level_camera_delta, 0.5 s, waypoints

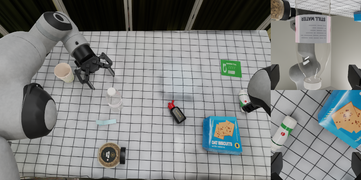R 420 665 194, -1 100 0, -84 -1 -55, 85. L -128 697 288, 59 16 -79, 80 0 60, 85. Camera 862, 0 94 34, 100 0 0

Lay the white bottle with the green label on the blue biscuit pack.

R565540545500535500500 L496494500499500499501
